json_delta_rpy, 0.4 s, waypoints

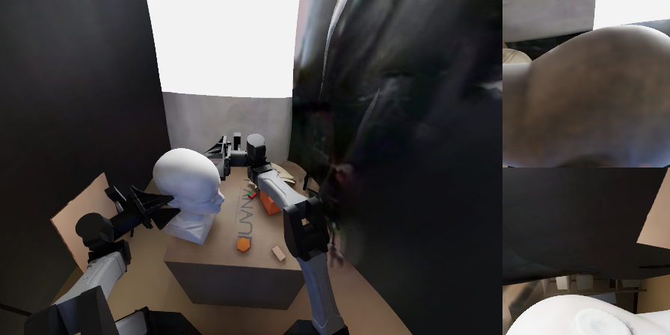R 428 145 279, -6 100 3, -7 3 -100, 73. L 279 204 261, 70 -71 9, -11 1 99, 73. Camera -63 -22 785, 70 1 -71, 4 -100 3

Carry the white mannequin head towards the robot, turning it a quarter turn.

{"right": {"position": {"x": -44.8, "y": 28.0, "z": -44.6}, "rotation": {"roll": -0.8, "pitch": -1.8, "yaw": 8.7}}, "left": {"position": {"x": 4.1, "y": 1.9, "z": -33.0}, "rotation": {"roll": -1.2, "pitch": 0.7, "yaw": 5.1}}}
